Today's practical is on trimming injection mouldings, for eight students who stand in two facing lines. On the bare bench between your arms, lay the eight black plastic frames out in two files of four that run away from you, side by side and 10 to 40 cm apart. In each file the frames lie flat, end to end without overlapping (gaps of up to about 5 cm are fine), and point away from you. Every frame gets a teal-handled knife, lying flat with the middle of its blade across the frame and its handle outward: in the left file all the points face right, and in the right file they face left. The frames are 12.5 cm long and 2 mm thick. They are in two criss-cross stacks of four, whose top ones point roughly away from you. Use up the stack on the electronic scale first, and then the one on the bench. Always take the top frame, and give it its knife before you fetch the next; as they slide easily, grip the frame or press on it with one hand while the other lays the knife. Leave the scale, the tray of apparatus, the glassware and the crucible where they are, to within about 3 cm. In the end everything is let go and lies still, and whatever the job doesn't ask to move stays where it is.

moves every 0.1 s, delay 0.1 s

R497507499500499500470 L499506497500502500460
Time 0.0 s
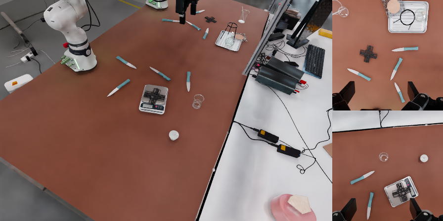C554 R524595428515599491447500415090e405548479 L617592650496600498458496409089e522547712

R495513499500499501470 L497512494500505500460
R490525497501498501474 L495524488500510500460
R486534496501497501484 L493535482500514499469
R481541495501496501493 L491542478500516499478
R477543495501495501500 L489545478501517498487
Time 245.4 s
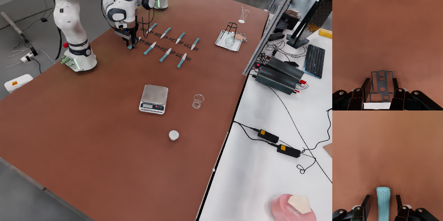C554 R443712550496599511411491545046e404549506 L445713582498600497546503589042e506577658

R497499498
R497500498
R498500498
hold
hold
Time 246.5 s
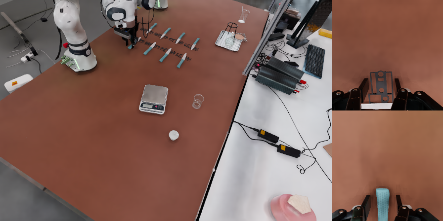C554 R442711550495599510411491545046e401548506 L445714582498600497547503588053e506577658

R508466493499496499500 L508460502500497500509
R514460487498492498500 L517450506500495500500
R522461479498489497500 L530450514500493498500
R527464474498488497500 L540453522500492497500
R531471469498488498500 L546461528501491496500
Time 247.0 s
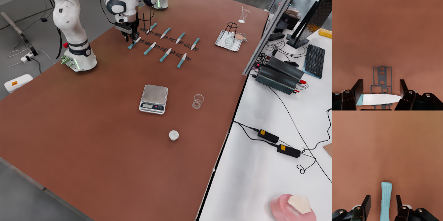C554 R446699546495600508407493537046e387544503 L448705583495600497541505591066e509571663

R534477466498487498500 L547467532501491496500
R537482465498487499500 L547472533500491496500
R538485466498487499500 L545474532499491497500
R538486466498487499500 L545475531499492497500
R539487467498486499500 L545475530499492497500
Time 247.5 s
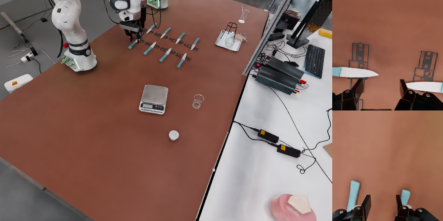C554 R455692535497600505403495524046e381543500 L462700592496600499532502595066e513562673

R539487466498486499500 L545475529499492497500
R539487466498486499500 L544475529498491497500
R539487465498486499500 L544476529498491496500
R539488465498486499500 L544476529498492496500
R537489467498487499500 L545477529498492495500
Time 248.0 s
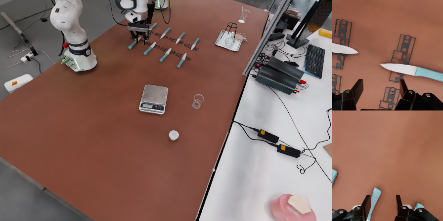C554 R467687523498600503400498507046e382543497 L477696601495600500521501598066e513554685

R535491469498488500500 L545477529498492495500
R530495473498490500500 L546478529498492495500
R527497477498491500500 L546478528499492494500
R523501481499493501500 L546479528499492494500
R521503484499494501500 L545479528499492494500
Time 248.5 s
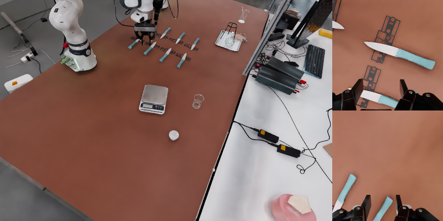C554 R476681514501600501400501495046e383543496 L492692611494600500509500600066e507548697

R518505486499495501500 L544479528499493494500
R517506487499496501500 L545480528499493493500
R515506489499497501500 L546480528500493494500
R513507490499497502500 L545480529500493494500
R512507491 L543480529501493495500
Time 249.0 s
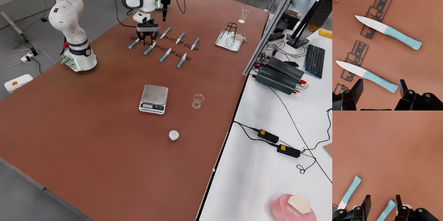C554 R479680511501600501401501490046e384543495 L507689620496600499498501600066e496545707

R511508492 L541480530501493496500
R511508493 L537480528502493497500
R510508493 L532481526502494498500
R510508493 L523483520502495498500
R508508494 L518484517502496498500
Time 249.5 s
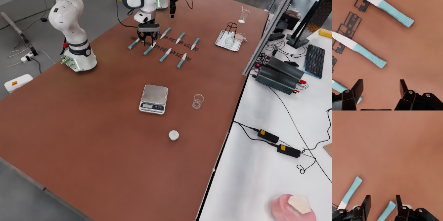C554 R480680510501600501401501489046e385543495 L523686629498600498488502599066e490544714

R506507496 L514486515502497498500
R503504499 L511487513
L510487512502499499500
L508488510
R499497501 L507488509502499500500
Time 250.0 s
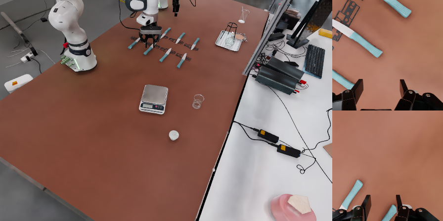C554 R482682509499600500401499488046e390544494 L528684632499600498483502599066e488544716

R498497501 L506489509
R498498501 L506489509502499500500
R498498501 L505489508
R498498501 L504489507
R498498501 L502489506
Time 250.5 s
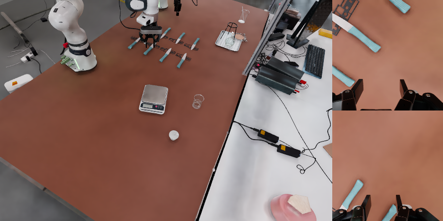C554 R482682509499600500401499488046e390544494 L532684634499600498481501598066e488544717

R498498501 L500490505
R498498501 L499490504
R498499500 L498490504
R497500500 L498490504
R497501500 L498490504
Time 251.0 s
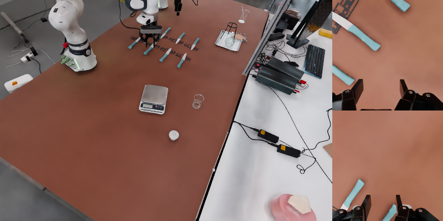C554 R483681509500600500401500488046e389543494 L532683635499600499481501598066e487544717

R497501500 L498491503
L499493501
L499496499
L498499498
L498501498
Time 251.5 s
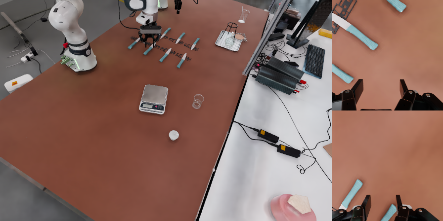C554 R482682509499600500401499488046e388543494 L532681636500600500482500598066e484544719

L499502498
L500502498
L500502498
L499502498
L499502498
L499502498
L499501498
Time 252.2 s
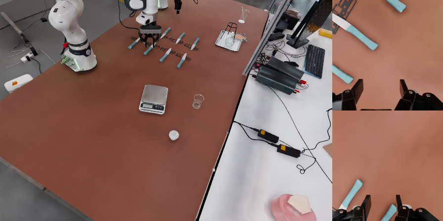C554 R482682509499600500401499488046e388543494 L532681636500600500482500598066e483544719

L500501498
hold
hold
hold
hold
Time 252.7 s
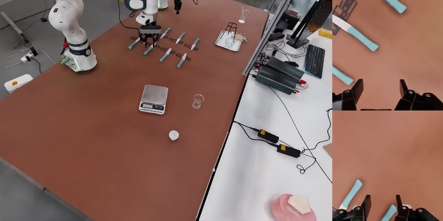C554 R482682509499600500401499488046e388543494 L531681636499600500482500598066e484544718

hold
hold
hold
hold
hold
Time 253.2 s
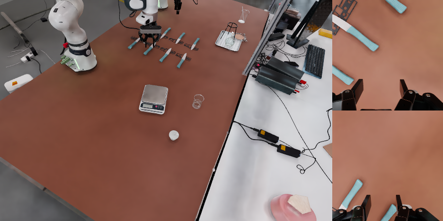C554 R482682509499600500401499488046e388543494 L532681636499600500482500598066e484544718

hold
hold
hold
hold
hold
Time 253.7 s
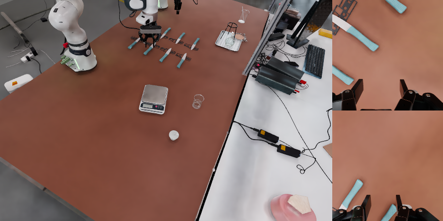C554 R482682509499600500401500488046e388543494 L532681636499600500482500598066e484544718

done
